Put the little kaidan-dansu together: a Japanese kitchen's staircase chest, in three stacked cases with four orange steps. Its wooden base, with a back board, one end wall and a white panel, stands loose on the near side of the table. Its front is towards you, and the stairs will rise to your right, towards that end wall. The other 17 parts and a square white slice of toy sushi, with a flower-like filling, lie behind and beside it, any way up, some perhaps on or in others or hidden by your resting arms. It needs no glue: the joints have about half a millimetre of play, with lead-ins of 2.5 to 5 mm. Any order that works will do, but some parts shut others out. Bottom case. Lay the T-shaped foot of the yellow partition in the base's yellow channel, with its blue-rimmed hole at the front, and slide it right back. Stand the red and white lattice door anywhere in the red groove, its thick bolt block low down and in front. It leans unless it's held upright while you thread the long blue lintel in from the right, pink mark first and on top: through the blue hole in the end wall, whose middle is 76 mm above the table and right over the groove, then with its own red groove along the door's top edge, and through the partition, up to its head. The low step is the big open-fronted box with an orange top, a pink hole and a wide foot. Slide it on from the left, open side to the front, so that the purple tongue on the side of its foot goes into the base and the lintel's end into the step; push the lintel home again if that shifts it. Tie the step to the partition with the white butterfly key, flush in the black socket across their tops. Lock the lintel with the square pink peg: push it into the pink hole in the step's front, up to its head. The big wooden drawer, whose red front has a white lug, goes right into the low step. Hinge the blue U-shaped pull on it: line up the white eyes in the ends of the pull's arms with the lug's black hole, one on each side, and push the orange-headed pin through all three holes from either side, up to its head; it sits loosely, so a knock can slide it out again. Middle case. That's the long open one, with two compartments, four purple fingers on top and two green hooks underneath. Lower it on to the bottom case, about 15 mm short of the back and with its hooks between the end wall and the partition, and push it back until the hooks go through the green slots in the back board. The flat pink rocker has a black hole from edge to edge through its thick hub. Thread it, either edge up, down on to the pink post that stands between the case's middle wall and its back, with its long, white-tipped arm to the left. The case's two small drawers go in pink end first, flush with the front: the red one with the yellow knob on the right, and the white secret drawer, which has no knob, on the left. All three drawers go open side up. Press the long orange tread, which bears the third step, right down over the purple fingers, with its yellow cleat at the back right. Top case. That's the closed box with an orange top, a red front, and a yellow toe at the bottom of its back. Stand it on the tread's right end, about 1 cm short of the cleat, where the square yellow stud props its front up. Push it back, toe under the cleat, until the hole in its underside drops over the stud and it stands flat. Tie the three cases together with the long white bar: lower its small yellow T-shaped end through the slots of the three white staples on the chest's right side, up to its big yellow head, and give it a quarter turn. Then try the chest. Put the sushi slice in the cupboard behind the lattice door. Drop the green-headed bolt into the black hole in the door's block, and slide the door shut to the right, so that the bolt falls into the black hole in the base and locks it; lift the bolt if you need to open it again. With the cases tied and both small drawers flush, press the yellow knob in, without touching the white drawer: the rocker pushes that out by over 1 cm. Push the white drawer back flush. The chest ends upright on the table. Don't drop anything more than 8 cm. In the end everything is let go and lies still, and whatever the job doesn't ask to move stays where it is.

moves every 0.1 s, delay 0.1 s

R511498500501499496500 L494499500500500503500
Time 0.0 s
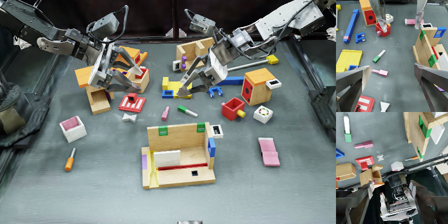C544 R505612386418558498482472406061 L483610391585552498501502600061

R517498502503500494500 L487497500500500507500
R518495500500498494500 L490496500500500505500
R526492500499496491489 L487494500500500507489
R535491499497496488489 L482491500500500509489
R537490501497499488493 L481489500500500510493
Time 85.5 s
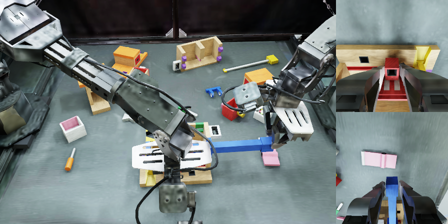C544 R554627354485599499504500400022 L500639346499597526600500504019

R493499499
R493498499
R492498499
R493498499
R493498499
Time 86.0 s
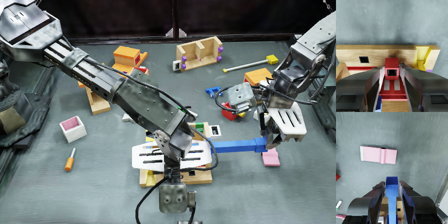C544 R551627354485599499504500400022 L500639346499597526600500504019

R492497499
R492497499
R493498499
R492498499
R493497499
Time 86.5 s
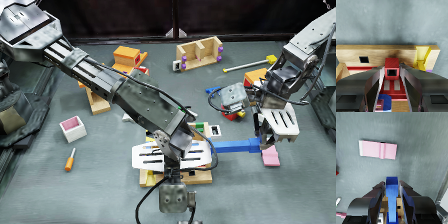C544 R548627354485599499504499400022 L500639346499597526600500504019

R492497498
R492497499
R493497499
R493497499
R493497499
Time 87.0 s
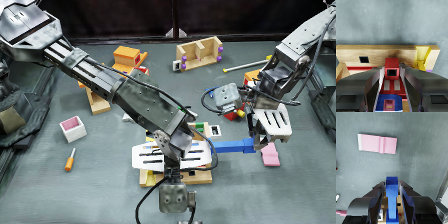C544 R545627354485599499504500400022 L500639346499597526600500504019

R493497499
R492497499
R491497498
R492497499
R493497498
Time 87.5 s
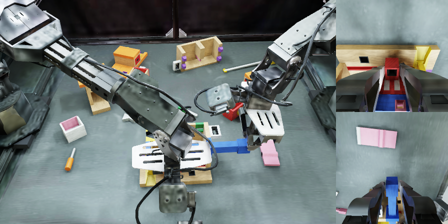C544 R541627353485599499504500400022 L500639346499597526600500504019

R493497498
R493497499
R493497499
R493497499
R493497499
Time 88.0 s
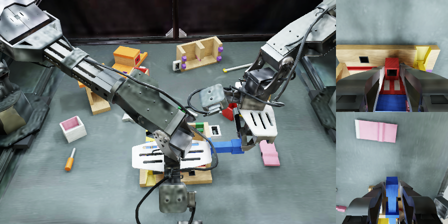C544 R538627353485599499504500400022 L500639346499597526600500504019

R492497498
R492497499
R493497499
R492497499
R490497499
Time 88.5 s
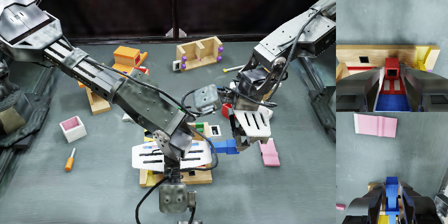C544 R535627353486599499504500400022 L500639346499597526600500504019

R491498499
R500500500500500500490
R500500500
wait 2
R500499500500500500516 L500500500500500500515
R500499500500500500516 L500499500500500500515
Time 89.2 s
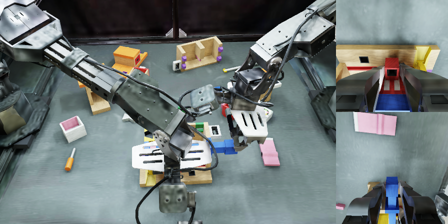C544 R534627353486599499504500400022 L500639346499597526600500504020

R500499500500500501513 L500500500500500500513
R499497500
R500498500
R501498500
R501498500
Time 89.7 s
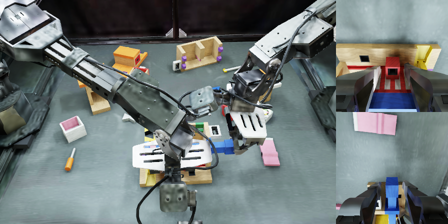C544 R534627353486599499504500400036 L500639346499597526600500505033

hold
hold
hold
hold
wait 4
R500497498 L500498496
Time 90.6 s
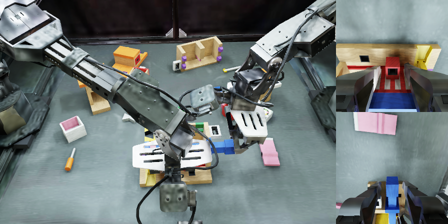C544 R534627353486599499504500400036 L500639346499597526600500505033

R501496496499499501500 L500497492499501499500
R503484496 L502484489
R504474496 L502472486
R509466503500500499500 L499460489504498500500
R512461509 L497453492508495501500
R519468515499501499500 L489457504510493501500
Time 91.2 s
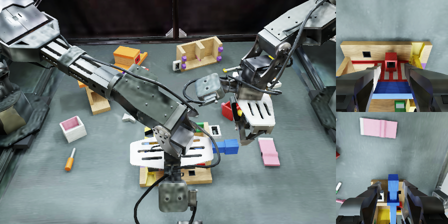C544 R537619354486599499504500400036 L500631344497596529600501506033

R522477519500501498500 L481466514511493502500
R527486522500502497500 L478468521511493501500
R523492518500501496500 L483471518508494500500
R524493518500501497500 L479478520508495500496
R527493520500501497500 L474484524509494500500
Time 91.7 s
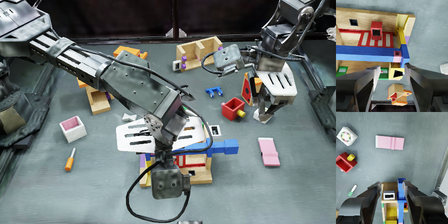C544 R547610361488599499502499400036 L492620350490590543599504516033

R530491523500501497500 L469485527510494501500
R523494518501501497500 L476487521508495500500
R523495518501501496500 L476491522508495500500
R527494520500501496500 L473493524509494500500
R531493524500501496500 L469494529511494501500
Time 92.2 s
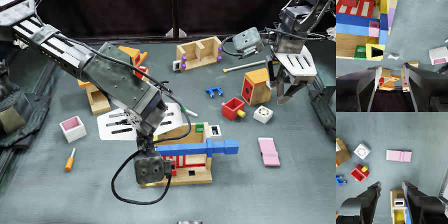C544 R558605369491600500501500400036 L481617360483583554597504525030

R523495518500501497500 L477494522508495501500
R523496517500501497500 L478496523508495501500
R526495519500501496500 L474499527509494501500
R530493523500501496500 L470499531510494501500
R523496517500501496500 L478498524508495500500
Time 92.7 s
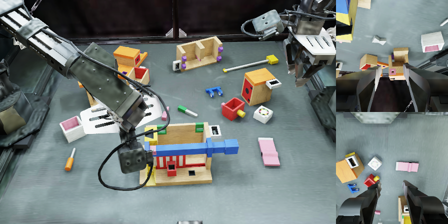C544 R569601379493600500500500400036 L469617370476574563595503532030

R524496516500501496500 L480501526505497500500
R526494518500500496500 L477504529
R531492522500501495500 L474505534
R523495517500502496500 L480504527
R512499508500501496500 L481507527
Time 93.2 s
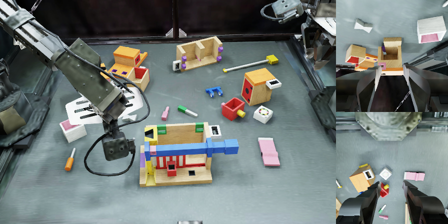C544 R579597386495600501499500400036 L460619380474570566594502535030

R504502502500500497500 L479511529
R500503499499499497500 L476513534
R500503499 L482510526
R500503499 L485512524
R499502500 L487515524
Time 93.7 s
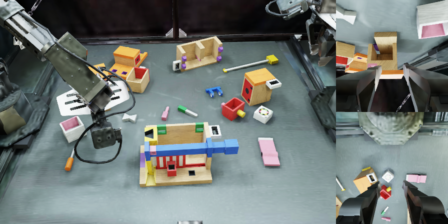C544 R582597389496600501498501400036 L451623391474571566594502535030

R499502500 L488516524
R499502500 L490513521
L491511517
L494507511
L495506510
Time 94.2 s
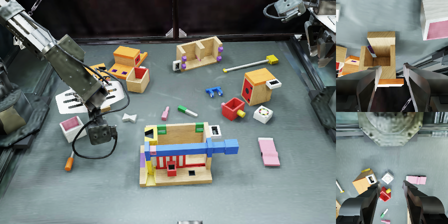C544 R582597388498600500498500400036 L446629399475571566594501535030

L495506510
L495506510
L496506509
L495507509
L496507510
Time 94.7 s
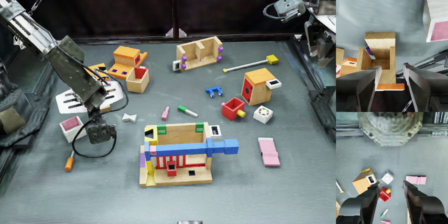C544 R582597388498600500498500400036 L445631401475571566594501535030

L496506508
L497504506
L497503504
L497502504
L496502504
L496502504
L498502503
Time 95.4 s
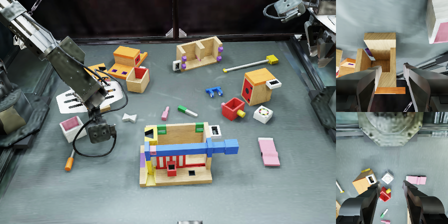C544 R582597388498600500498500400036 L445633403475571566594501535030

L498501502
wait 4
L500502502
L499504504
L499505505
L499506505
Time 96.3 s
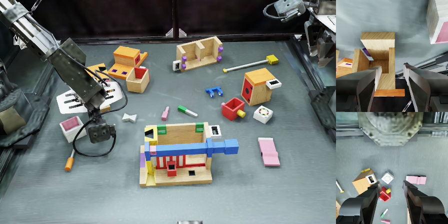C544 R582597388498600500498500400036 L444634404474570566593501536030

L499506505
L499506505
L499505505
L498506505
L498506505
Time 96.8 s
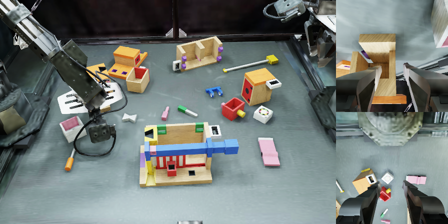C544 R582597388498600500498500400036 L443636406474570566593501536030

L498506505
L499506505
L499505505
L498506505
L498506506
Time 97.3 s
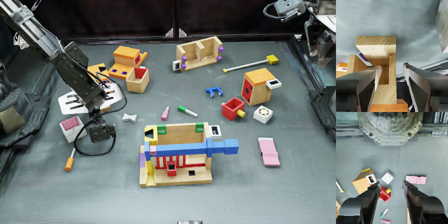C544 R582597388498600500498500400036 L443638408474570566593501536030

L498505505
L498503503
L499502501
hold
hold
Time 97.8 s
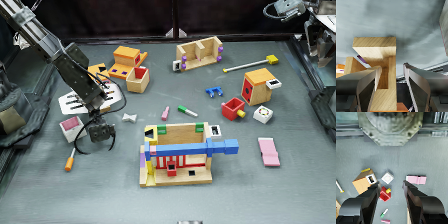C544 R582597388498600500498500400036 L442640410474570566593501536030

L500501500500500500470
L500500500500500500470
L500500500500500500484
L501500500500500500491
L501500500500500500491
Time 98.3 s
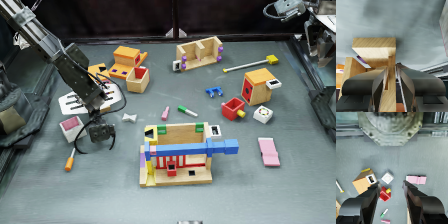C544 R582597388498600500498500400036 L442640410474570566593501536010

L500500500500500500491
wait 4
L504498497499501499491
L508496495498502497491
L508485494498502497491
L507474493499502498491
L509470481499504498491
L511473468499506498491
L512478464499507498491
L511485461500507499491
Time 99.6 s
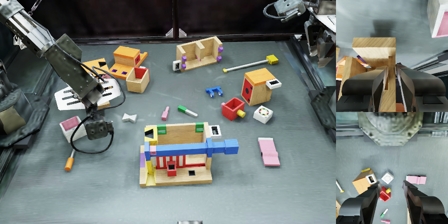C544 R582597388498600500498500400036 L444632404477571566595501533010

L510491458501506500491
L509495461501506501491
L510497461500506500491
L512497460500506499491
L513496456500506498491
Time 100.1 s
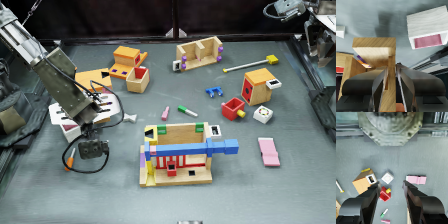C544 R582597388498600500498500400036 L447630389481570569597502524010

L509496468500504499491
L509496468500504499491
L511496464499505499491
L513497456499507498491
L509497467499505498491
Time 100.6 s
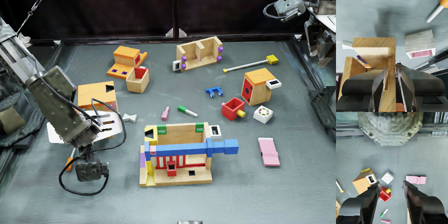C544 R582597388498600500498500400036 L452629375486570570598502518010

L509497467499505499491
L511498463499505499491
L513498457500507499491
L509497467499506499491
L508500472499505499491
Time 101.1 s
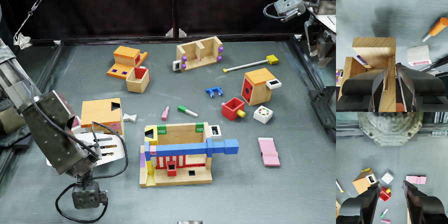C544 R582597388498600500498500400036 L456630362490569571599502512009

L510503475499504499491
L510504476499504499491
L508503477499505499491
L507501480499505499491
L506498485499504498491
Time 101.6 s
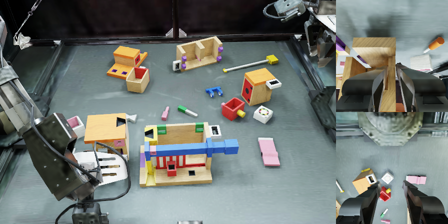C544 R582597388498600500498500400036 L459634353494569572600502507009

L506499490498503498491
L505500492
L506502493
L506502494
L507502494
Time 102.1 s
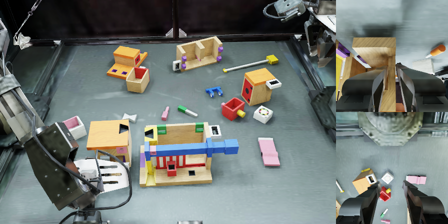C544 R582597388498600500498500400036 L460636351495569572600502505009

L506501494
L506498494
L505496495
L504494495
L504494496
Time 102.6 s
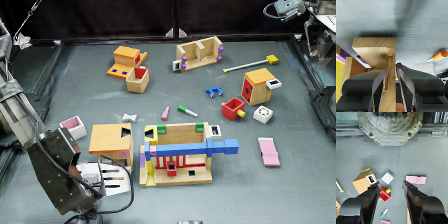C544 R582597388498600500498500400036 L461638350496569572600502504009

L504494496
L504494496
L503494496
L503495497
L502496498
L501496498
L500497499
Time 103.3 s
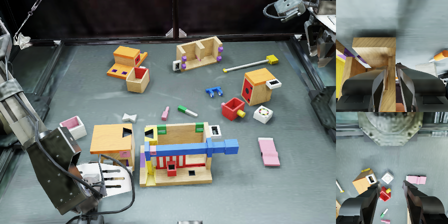C544 R582597388498600500498500400036 L462638349497570571600501504009

L500498499
hold
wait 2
L501500502501499500491
L502500504501498500491
L503503504500498499491
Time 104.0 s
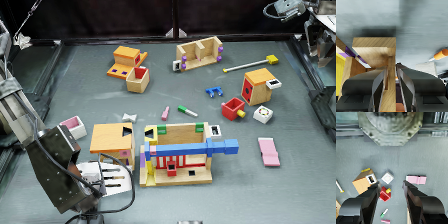C544 R582597388498600500498500400036 L462637349497570571600501504009

L504506503
L504509503
L504511502
L506510502
L506509503
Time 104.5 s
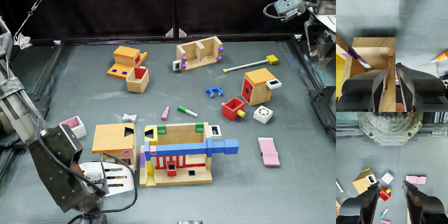C544 R582597388498600500498500400036 L463638349497571570600500504009

L507508502501500501491
L506508500
L504507499
L502506501
L500506502
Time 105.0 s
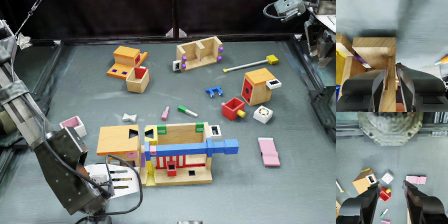C544 R582597388498600500498500400036 L466638348498571570600499504009

L500506503
L500506503
L500507503
L500505503
L500503502
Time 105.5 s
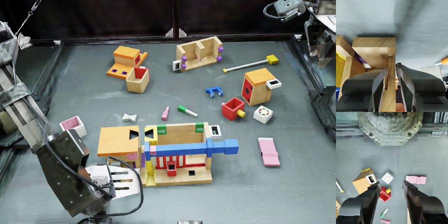C544 R582597388498600500498500400036 L466639349497571571600500504009

L500502501
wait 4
L501500500
L503500500500501500491
L505500500
L507499500
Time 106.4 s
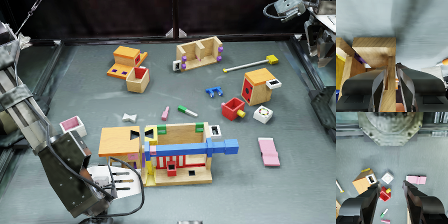C544 R582597388498600500498500400036 L466640349497570571600501504010

L508500500
L509499500
L509500500
L508500500
L507499499
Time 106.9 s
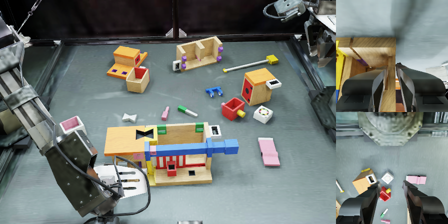C544 R582597388498600500498500400036 L469640349497570571600500503010

L507499499
L506500500
L506499500
L500500500500500500491
hold
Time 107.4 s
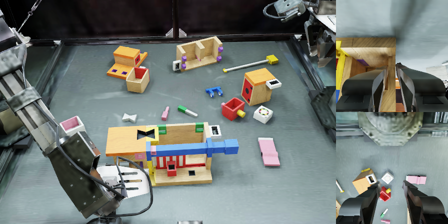C544 R582597388498600500498500400036 L470640349496570572600501504010

hold
hold
L500500500500500500515
L500500500500500500515
L500500500500500500512
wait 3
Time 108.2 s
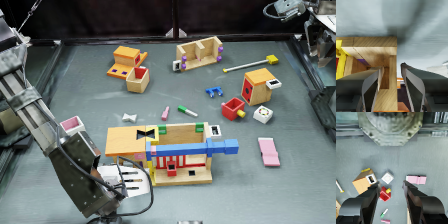C544 R582597388498600500498500400036 L470640349496570572600501504023

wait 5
L499500498
L497501496500501500500
L498492487
L499484479
L500471476493502500500
L501463478486502500500
L500456488480502501500
L498454496478502501500
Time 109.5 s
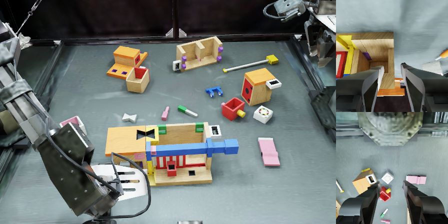C544 R582597388498600500498500400036 L469631342496576565600503502023

L498459514477502501533
L498465527476502501533
L499475536476501501520
L500483540477501501500
L499492529484501501500
